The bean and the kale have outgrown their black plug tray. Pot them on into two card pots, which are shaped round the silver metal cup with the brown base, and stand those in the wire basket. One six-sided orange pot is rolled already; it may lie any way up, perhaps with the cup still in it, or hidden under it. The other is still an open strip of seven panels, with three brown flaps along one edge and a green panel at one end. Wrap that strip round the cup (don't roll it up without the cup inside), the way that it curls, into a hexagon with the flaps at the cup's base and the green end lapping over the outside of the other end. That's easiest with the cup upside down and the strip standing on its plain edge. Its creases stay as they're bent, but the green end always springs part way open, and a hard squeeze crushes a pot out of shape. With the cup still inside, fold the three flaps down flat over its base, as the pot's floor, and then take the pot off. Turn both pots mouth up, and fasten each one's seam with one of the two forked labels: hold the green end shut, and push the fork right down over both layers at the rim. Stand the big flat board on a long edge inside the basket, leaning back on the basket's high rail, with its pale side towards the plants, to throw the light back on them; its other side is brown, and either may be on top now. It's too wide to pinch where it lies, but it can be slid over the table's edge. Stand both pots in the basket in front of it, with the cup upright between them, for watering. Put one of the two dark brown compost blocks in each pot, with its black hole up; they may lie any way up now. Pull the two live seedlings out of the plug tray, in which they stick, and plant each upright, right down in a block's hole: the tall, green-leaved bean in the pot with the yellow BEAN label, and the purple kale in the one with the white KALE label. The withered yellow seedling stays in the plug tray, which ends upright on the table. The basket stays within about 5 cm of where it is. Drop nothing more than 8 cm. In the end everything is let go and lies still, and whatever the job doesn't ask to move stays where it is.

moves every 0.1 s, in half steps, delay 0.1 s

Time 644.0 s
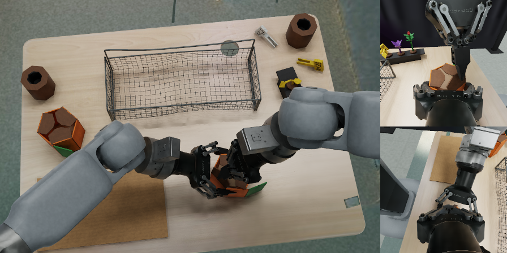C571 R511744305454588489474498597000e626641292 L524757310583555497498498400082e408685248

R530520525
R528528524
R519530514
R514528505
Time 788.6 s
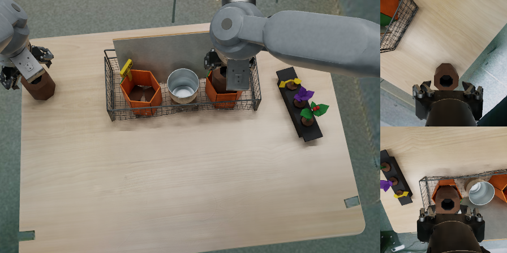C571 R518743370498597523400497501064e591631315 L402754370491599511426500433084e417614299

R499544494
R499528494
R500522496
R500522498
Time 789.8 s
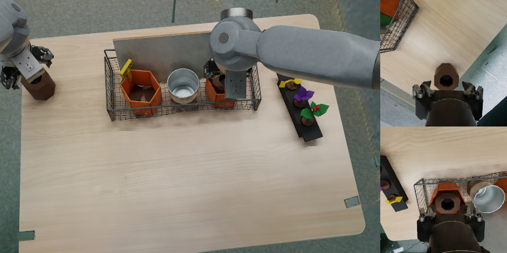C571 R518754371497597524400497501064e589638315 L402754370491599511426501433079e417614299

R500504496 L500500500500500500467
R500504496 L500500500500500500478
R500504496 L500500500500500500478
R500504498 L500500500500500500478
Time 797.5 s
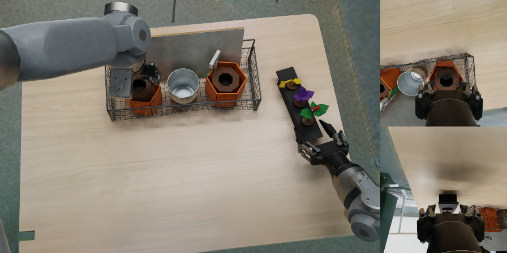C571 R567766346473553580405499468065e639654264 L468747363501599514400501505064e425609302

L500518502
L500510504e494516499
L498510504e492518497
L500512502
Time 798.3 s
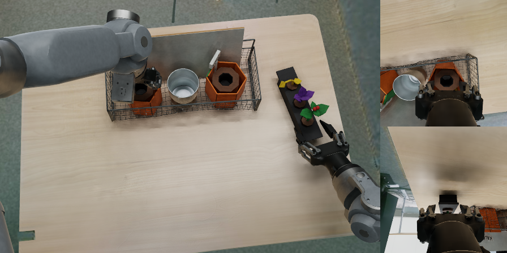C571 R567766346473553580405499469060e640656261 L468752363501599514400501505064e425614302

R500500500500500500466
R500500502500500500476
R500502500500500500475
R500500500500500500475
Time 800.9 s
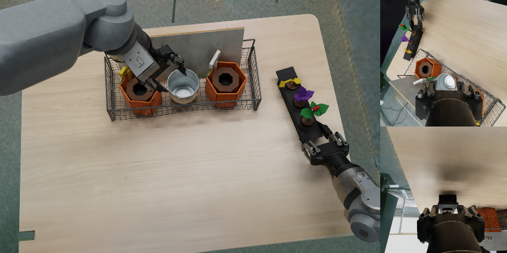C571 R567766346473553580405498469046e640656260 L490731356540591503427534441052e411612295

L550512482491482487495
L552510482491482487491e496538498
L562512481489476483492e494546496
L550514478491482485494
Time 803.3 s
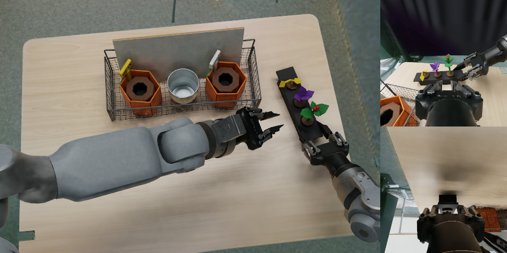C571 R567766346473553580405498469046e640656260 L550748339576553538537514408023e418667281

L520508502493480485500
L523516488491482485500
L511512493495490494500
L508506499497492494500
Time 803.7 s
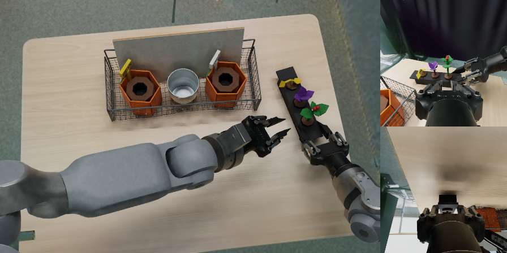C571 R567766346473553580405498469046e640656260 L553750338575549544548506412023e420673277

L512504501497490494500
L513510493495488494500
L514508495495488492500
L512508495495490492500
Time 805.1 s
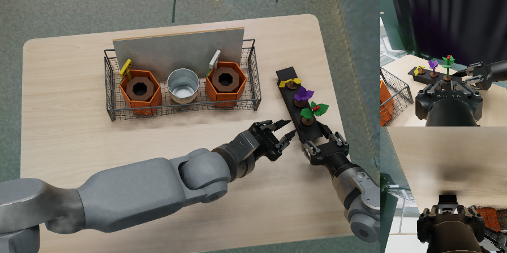C571 R567766346473553580405498469046e640656260 L558753338572545552559498420023e426681272

L523508518
L516516519
L521512516
L515510513
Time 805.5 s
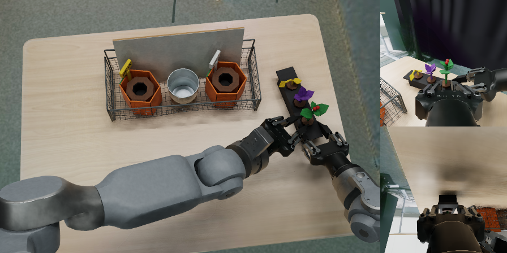C571 R567766346473553580405498469046e640656260 L565754341571545554561497421023e433683273

L511508513
L509504509
L509502507
L509502509
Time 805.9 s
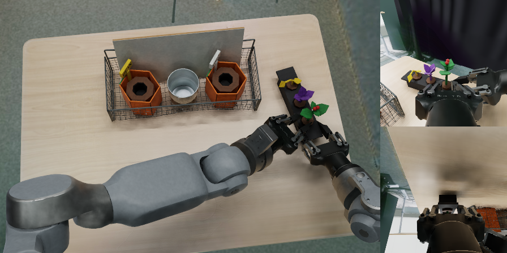C571 R567766346473553580405498469046e640656260 L568756343571545554561497421023e437684274

L511504511
L509502509
L505500506500498500477
L504498502500500500477
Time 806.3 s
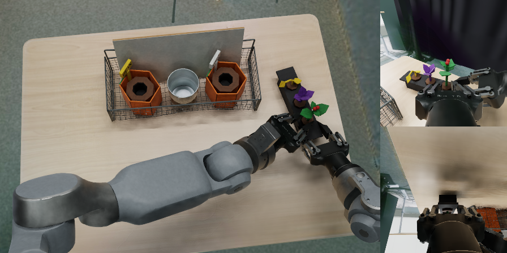C571 R567766346473553580405498469046e640656260 L569757344571545554561497421019e439684275

L504498502500500500486
Le501506494
Le501506492
hold
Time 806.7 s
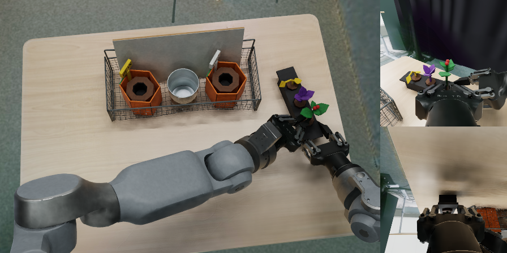C571 R567766346473553580405498469046e640656260 L569757345571545554561498421006e439684274

hold
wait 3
L500490500
L500482500
L500470500
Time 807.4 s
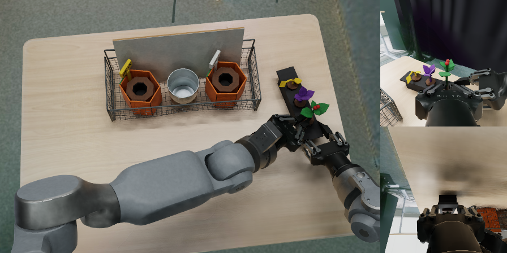C571 R567766346473553580405498469046e640656260 L569756345571545554562497421006e439685274

L500462500
L502452498
L502444496
L504460496
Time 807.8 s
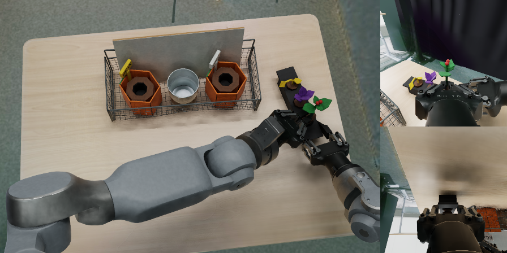C571 R567766346473553580405498469046e640656260 L569750345571545554562498421006e437683275

L504482496
L500500496
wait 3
L476460502500490500496
L449420508500480500496
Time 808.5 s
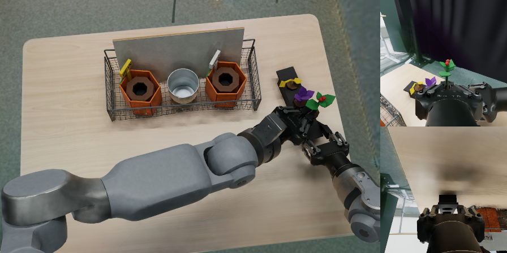C571 R567766346473553580405498469046e640656260 L568744345570545555563498422006e434682275

L445388507500476496496
L451384504500476496496
L446396503500478498496
L439404507502478498496e468504473
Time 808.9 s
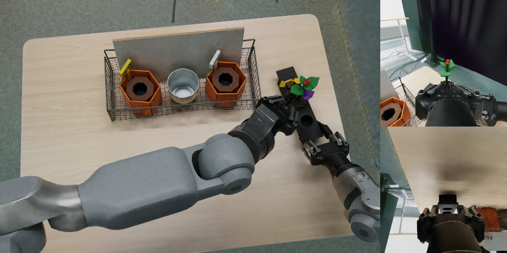C571 R567766346473553580405498469046e640656260 L556726348559546567576498435006e426681272

L425420510502478498496e464502471
L421430507500478496496
L421448511500482498496
L433462510500486498496
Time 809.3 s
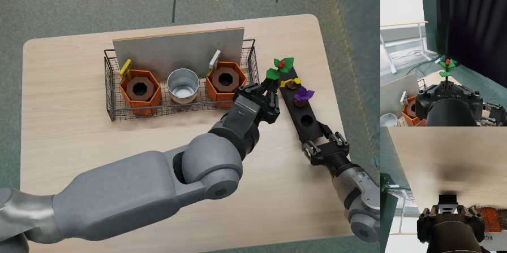C571 R567766346473553580405498469046e640656260 L540712350547546575585498448006e419681267

L433474510500486500496
L459484507500492498496e472478502
L459486507502492498496e468474503
L441484511502490500496
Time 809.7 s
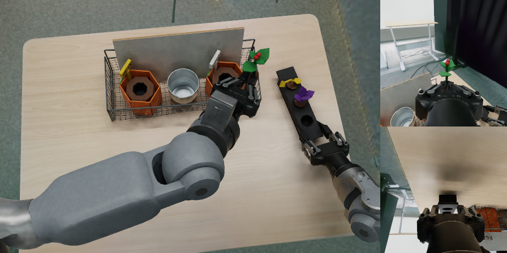C571 R567766346473553580405498469046e640656260 L530708351542546579589497455006e413679265

L429484512500488500496
L453484510500490500496
L455486508500490500496
L443486507500490498496
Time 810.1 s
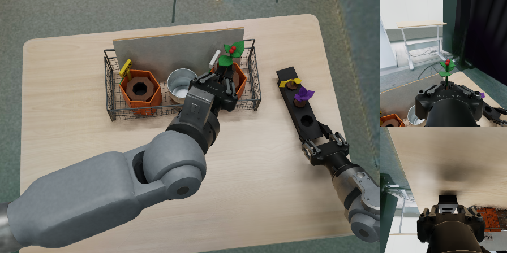C571 R567766346473553580405498469046e640656260 L518706354535546582592498462006e406675262

L425484514502486500496
L451488508502490500496
L455490508500492498496e477480492
L441492511500488498496e469478485
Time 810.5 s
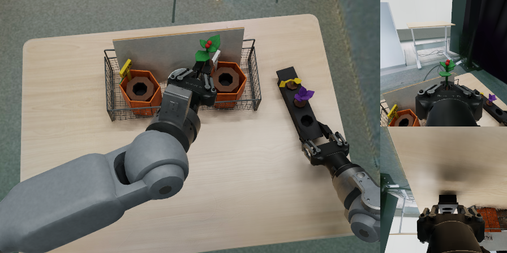C571 R567766346473553580405498469046e640656260 L506704355529545584595497469006e400672258

L424490516502486500496
L431502512500484500496
L429516512500482500496
L441520509500484500496
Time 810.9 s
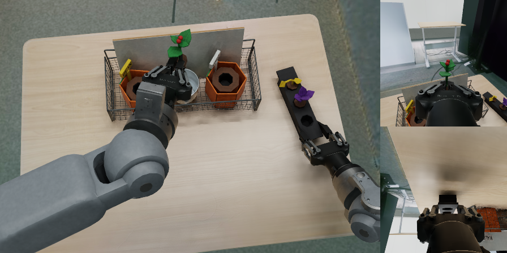C571 R567766346473553580405498469046e640656260 L493703358521545587597498478006e395669255

L441534511500482500496
L443544513500480500496
L441554511500478502496e510526477
L447556510500478502496e516530477
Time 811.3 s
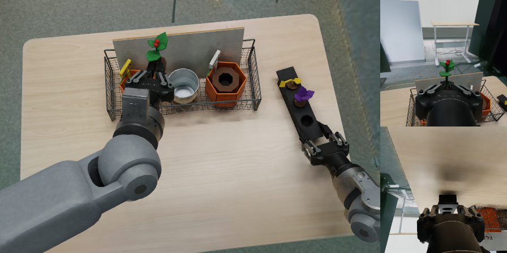C571 R567766346473553580405498469046e640656260 L481710359509545589600497492006e394670251

L453560508498480500496
L453558510500482500496
L463540509500486500496
L478540504500492500496
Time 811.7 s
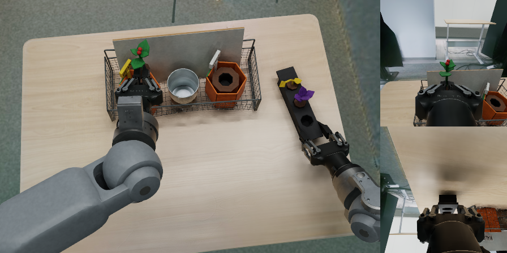C571 R567766346473553580405498469046e640656260 L472721361497546589600497505006e397675247

L488536505
L490540501500496502496
L492530501e513516491
L496524502
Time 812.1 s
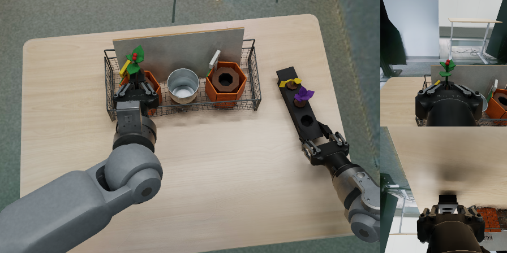C571 R567766346473553580405498469046e640656260 L470728361494545589600497508006e398677246

L492520503500496500496
L494514503
L494514503
L494516503
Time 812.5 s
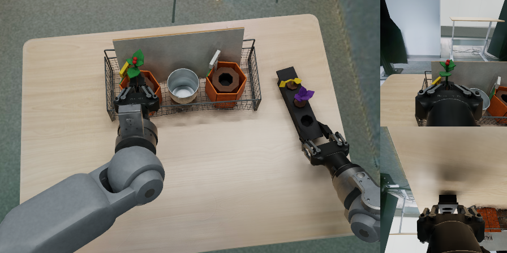C571 R567766346473553580405498469046e640656260 L469731361493545589600497509006e400679245

L496516502
L498510500
L498504502
hold
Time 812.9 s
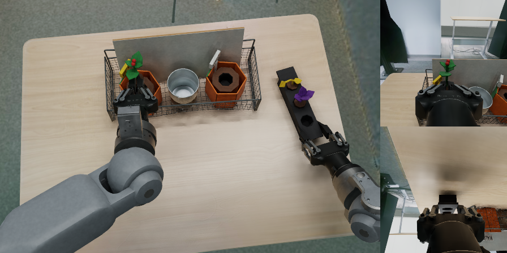C571 R567766346473553580405498469046e640656260 L468734362493545589600498509006e400679245

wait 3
L500506502
L500512500
L500514500
L500514498
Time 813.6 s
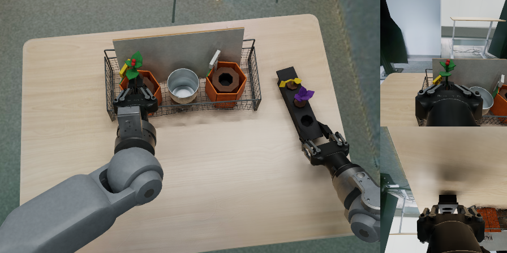C571 R567766346473553580405498469046e640656260 L468735362493545589600497510006e400679245

L500514500
L502514498
L500516500
L500516500
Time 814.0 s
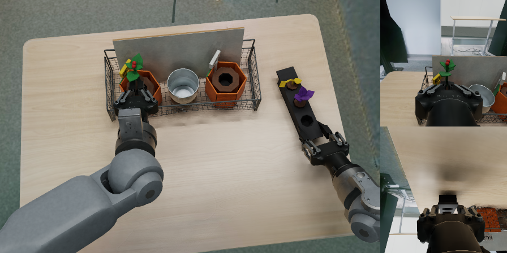C571 R567766346473553580405498469046e640656260 L468737362493545589600497510006e401680245

L500514498
L502514498
L502514500
L498514498
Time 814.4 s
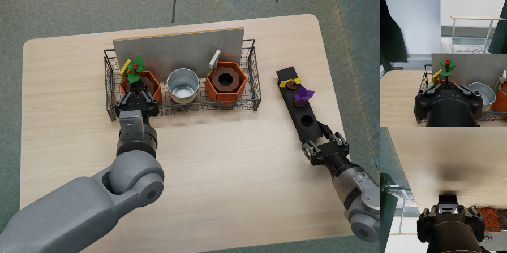C571 R567766346473553580405498469046e640656260 L468740362493545589600497510006e402681245

L498516498
L500516498
L500514500
L500514500
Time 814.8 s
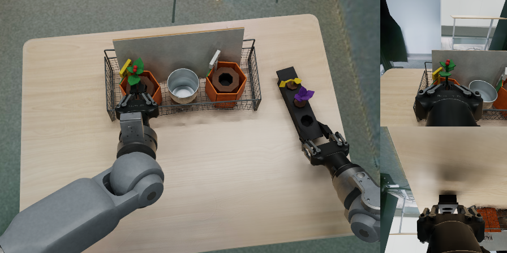C571 R567766346473553580405498469046e640656260 L468742362493545589600497510006e402681245

L500514500
L500514498
L500514498
L502516498
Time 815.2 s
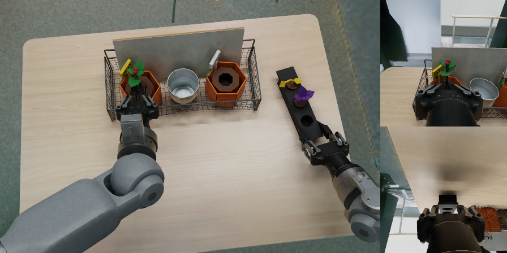C571 R567766346473553580405498469046e640656260 L468745362493545589600497510006e403682245

L502514498e511510493
L500514496e509510491
L498516496
L498514498
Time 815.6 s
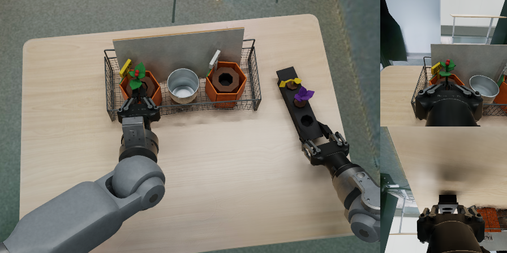C571 R567766346473553580405498469046e640656260 L469747362493545589600497509006e404683244

L500500500
L500500500500500500496
hold
hold
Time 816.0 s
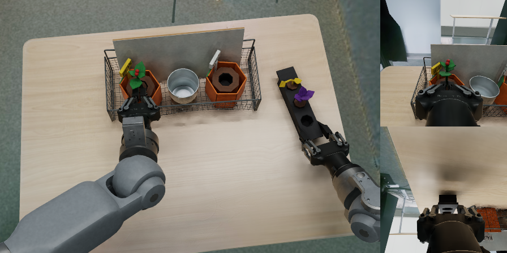C571 R567766346473553580405498469046e640656260 L469747362493544589600497509006e404683244

hold
hold
L500502498500500500514
L500502500500500500513
L500502500500500500510
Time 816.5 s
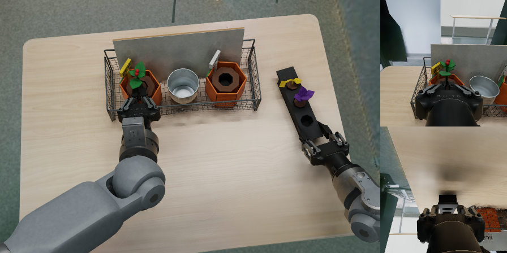C571 R567766346473553580405498469046e640656260 L469747362493544589600497509007e404684243

hold
hold
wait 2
L502488480
L503478460
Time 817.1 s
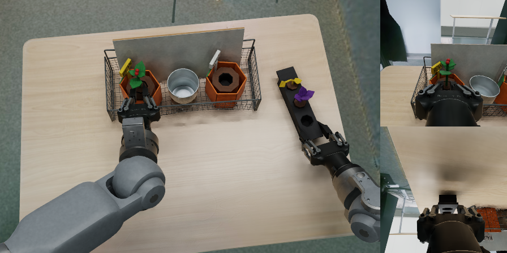C571 R567766346473553580405498469046e640656260 L469747362493544589599497510017e404683243

L513468443
L523462438500504500500
L523468448
L543474472500516498500
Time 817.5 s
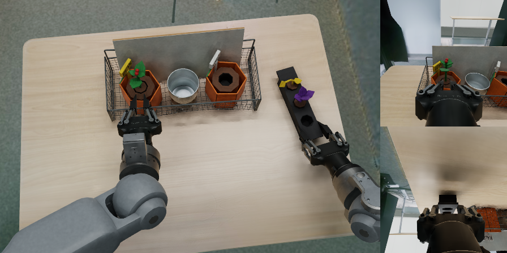C571 R567766346473553580405498469046e640656260 L470742353493544589600498509017e401682239

L563476487500526498500
L561478495500524500500e496496498
L562484497500522500505e508506501
L568490498500522500505
